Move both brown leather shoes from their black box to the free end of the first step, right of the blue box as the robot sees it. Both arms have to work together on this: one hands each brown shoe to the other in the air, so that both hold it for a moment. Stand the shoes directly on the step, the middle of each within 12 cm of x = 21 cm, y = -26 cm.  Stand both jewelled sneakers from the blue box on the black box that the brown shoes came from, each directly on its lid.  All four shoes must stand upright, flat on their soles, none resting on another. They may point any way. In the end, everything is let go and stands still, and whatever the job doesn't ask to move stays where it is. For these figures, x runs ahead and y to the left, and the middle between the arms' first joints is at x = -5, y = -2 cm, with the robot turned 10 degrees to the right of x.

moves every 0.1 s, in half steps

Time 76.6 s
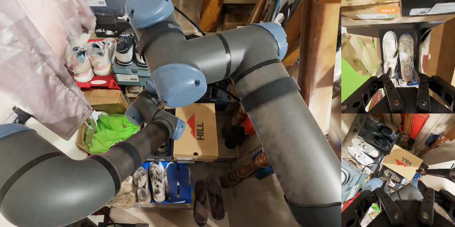C560 R507618337518597517546507412078 L479712358494600501600506495060

done
